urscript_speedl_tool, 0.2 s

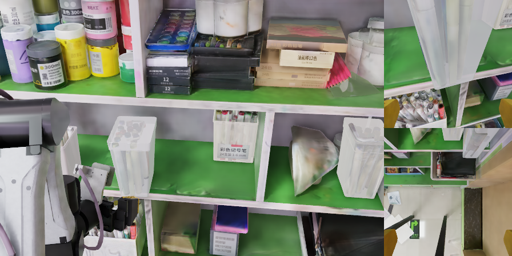R 362 260 451, 6 88 47, 99 -1 -11, 94. L -176 567 665, 34 27 90, 94 -1 -35, 87. Camera 624, 0 51 86, 100 0 0

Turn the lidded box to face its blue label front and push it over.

speedl(in_tool([0.000, 0.000, 0.000, 0.00, 0.00, 0.00]), a=5) # right
rq_move(0) # right
speedl(in_tool([0.002, 0.000, 0.000, 0.00, 0.00, 0.00]), a=5) # left
rq_move(18) # left
